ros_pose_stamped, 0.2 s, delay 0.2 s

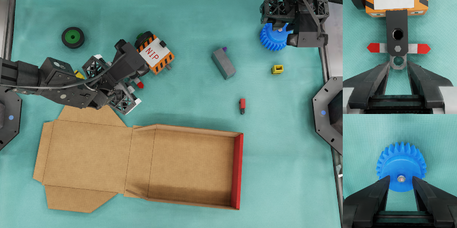R 233 -298 59, 0 0 -100, 0 100 0, 31. L 98 116 27, 43 -26 -86, -73 -66 -17, 24. Camera -160 13 786, 22 -2 -98, -1 -100 2
right_pose: {position: {x: 0.2329, y: -0.2981, z: 0.0588}, orientation: {x: 0.002, y: -1.000, z: 0.000, w: 0.002}}
right_gripper: {position: 0.0307}
left_pose: {position: {x: 0.0975, y: 0.1158, z: 0.0270}, orientation: {x: 0.873, y: -0.412, z: 0.261, w: 0.026}}
left_gripper: {position: 0.0240}

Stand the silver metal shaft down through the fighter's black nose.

right_pose: {position: {x: 0.2326, y: -0.2981, z: 0.0588}, orientation: {x: 0.002, y: -1.000, z: 0.000, w: 0.001}}
right_gripper: {position: 0.0316}
left_pose: {position: {x: 0.0977, y: 0.1188, z: 0.0271}, orientation: {x: 0.874, y: -0.411, z: 0.259, w: 0.028}}
left_gripper: {position: 0.0175}
